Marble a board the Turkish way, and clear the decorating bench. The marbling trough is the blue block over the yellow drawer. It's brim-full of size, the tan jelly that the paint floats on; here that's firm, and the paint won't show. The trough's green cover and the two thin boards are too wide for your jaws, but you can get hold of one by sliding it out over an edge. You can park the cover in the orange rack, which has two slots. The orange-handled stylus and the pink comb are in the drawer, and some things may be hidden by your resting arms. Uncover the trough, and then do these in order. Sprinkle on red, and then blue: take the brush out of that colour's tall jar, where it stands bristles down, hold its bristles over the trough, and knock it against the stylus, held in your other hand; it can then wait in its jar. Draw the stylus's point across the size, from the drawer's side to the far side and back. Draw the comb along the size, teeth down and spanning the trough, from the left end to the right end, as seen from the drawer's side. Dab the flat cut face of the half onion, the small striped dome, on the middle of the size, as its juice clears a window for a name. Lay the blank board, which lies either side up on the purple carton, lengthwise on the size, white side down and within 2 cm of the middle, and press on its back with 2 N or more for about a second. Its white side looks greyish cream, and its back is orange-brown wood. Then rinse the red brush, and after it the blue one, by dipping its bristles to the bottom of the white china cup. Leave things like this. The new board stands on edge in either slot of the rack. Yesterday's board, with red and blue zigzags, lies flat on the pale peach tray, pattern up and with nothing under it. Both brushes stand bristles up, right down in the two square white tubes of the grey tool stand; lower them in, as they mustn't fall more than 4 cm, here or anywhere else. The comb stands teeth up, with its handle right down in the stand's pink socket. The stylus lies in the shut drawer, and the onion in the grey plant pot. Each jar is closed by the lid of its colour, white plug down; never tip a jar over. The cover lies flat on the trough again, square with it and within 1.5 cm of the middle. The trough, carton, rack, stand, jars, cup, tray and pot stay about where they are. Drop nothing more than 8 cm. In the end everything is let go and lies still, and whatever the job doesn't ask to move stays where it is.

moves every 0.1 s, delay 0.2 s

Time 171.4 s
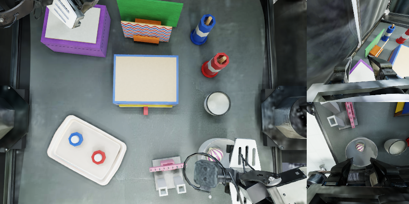C585 R554642220500600501508499600054 L464630332554566552558515420057

L478522501486513528500
L479518497484515526500
L481515495483516524500
L483510493481518521500
L485507491480519520500
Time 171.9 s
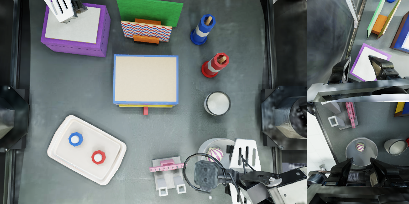C585 R554641220500600500508500600054 L455640332529591529532519407062

L486502492478520517500
L488499492478521516500
L491499493480518512500
L494500494482515509500
L498503497489508504500
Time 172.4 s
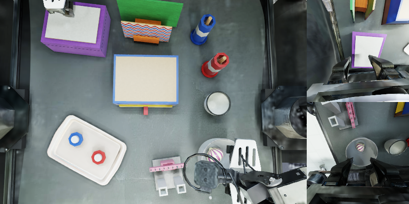C585 R554641220500600500508500600054 L448644329504600493498493400062

L499506499495503501500
L501502500
L501498499
L501498499
L501498499
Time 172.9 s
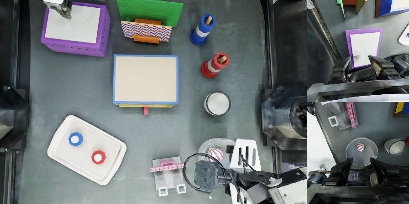C585 R554641220500600500508500600054 L447646328496598481487481403062

L500498498
L500498498
L500498498
L500498499
L500498500
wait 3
L500502500
L500504500
L500507500
L500512500499500500500
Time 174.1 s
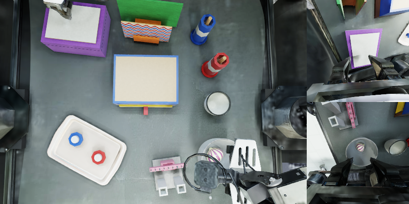C585 R554641220500600500508500600054 L447646328497598481488481403062

L499512500
L500510500
L499508499
L499506499
L500505499
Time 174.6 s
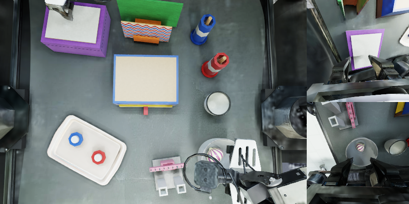C585 R554641220500600500508500600054 L447648328498598481488481403062

L499505499
L500505500
L499504499
L500502499
hold
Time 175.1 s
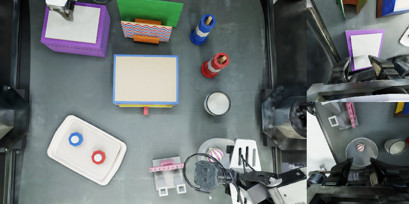C585 R554641220500600500508500600054 L447649328497598480488480403062

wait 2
L499501500
hold
L499502500
L500503500
L500502500
hold
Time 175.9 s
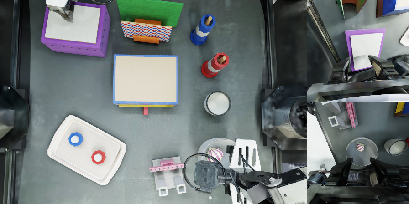C585 R554641220500600500508500600054 L447650328497598480488480403062

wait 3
L500500499
L500498497
L500498495
L500497493
L501496494
L502496492
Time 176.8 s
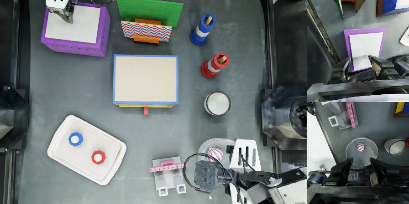C585 R554641220500600500508500600054 L446651327496598479488479403062

L502496491
L502497491
L503496490
L503496489
L504496490
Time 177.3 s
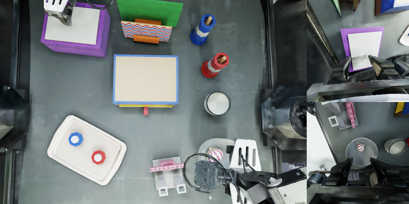C585 R554641220500600500508500600054 L445651325496598480488479403062

L503496490
L503496489
L503496489
L504497490
L503496489
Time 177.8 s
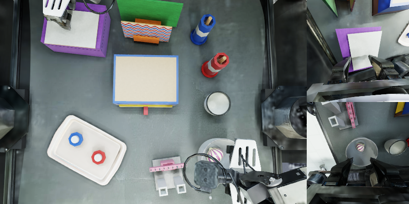C585 R554641220500600500508500600054 L445651322496598480488479403062

L503496490
L503496490
L503496490
L504496491
L503497492
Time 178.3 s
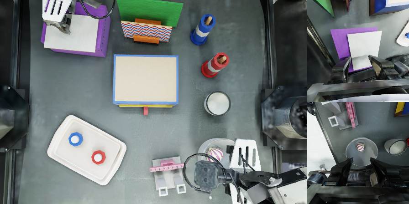C585 R554641220500600500508500600054 L445651319496598479488479403062

L503497492
L503497494
L503496495
L504497496
L504497497
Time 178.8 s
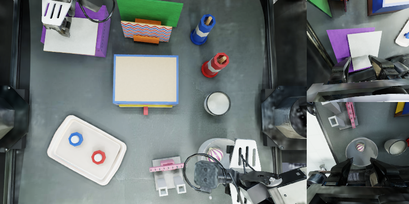C585 R554641220500600500508500600054 L444651317496598480488479403062

L504497497
L504497497
L504496498
L501498499
hold
hold
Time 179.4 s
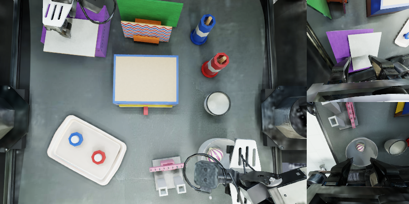C585 R554641220500600500508500600054 L445650316497598480488480403062

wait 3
L500494501
L500487502
L504479497505500498500
L509473492510500498500
L516477477521500497493
L520485465529501497493
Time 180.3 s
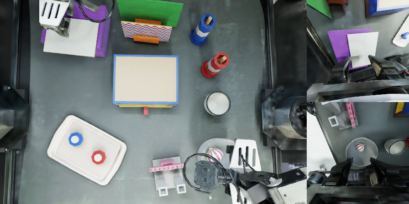C585 R554641220500600500508500600054 L446645315498598483489483402062

L521491462534502496489
L517496464536503497492
L510500473537502497489
L506502479538502497492
L501506486539503498489
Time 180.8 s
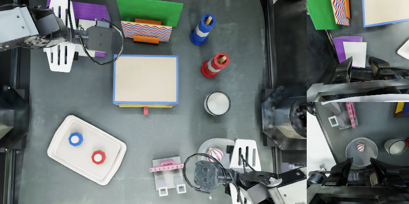C585 R554641220500600500508500600054 L454639298503594533492533406046

L499508490539504498493
L494511495539503499492
L489515500540502500496
L484519506540502500500
L480521509540503500500
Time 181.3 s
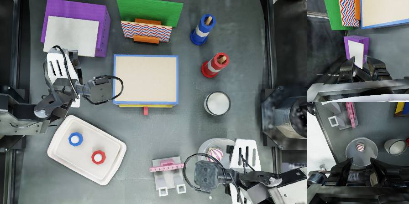C585 R554641220500600500508500600054 L453642292507567574497574433033

L481518510533503501500
L484514509527503502500
L490509507516502503500
L495504504508502503500
L498501502503501502500
